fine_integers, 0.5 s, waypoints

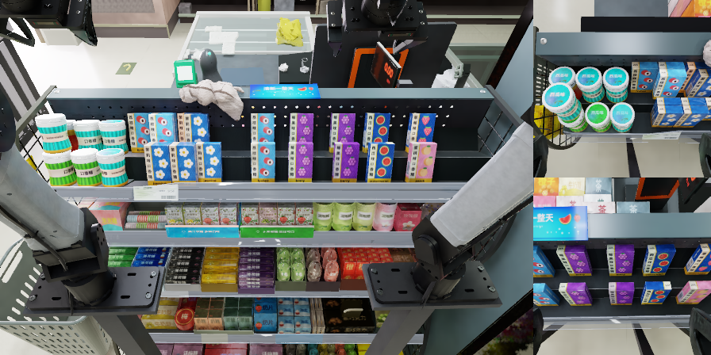R 276 -174 305, 51 -4 -86, -4 -100 3, 98. L 275 323 325, 50 0 -87, -1 -100 -1, 98. Camera -279 4 551, 71 -2 -70, -2 -100 0
27646,-17441,30492,29937,-410,8181,9780,27466,32336,32461,-30304,181,-8121,9820

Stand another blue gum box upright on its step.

27397,-17086,31267,30322,-139,8743,9820,27455,32334,32485,-30302,180,-8133,9820
